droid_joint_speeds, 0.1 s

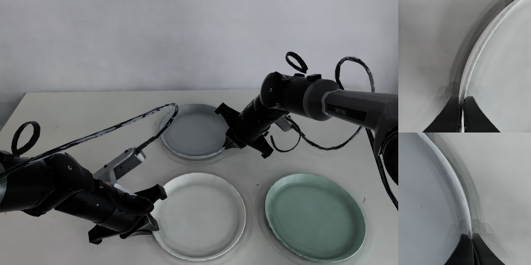R joints 21 129 -94 23 39 40, 460 -53 23, 27 40 -88, -49 -73 -48, 3. L joints -26 92 -40 -54 25 -1, 258 96 23, 17 -44 -88, 34 -81 47, 7. Camera 17 -1 509, 70 2 -71, 2 -100 -1

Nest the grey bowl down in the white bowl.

[0.01, -0.19, -0.08, -0.12, 0.27, 0.17, 1.00, 0.00, 0.00, 0.00, 0.00, 0.00, 0.00, 0.81]
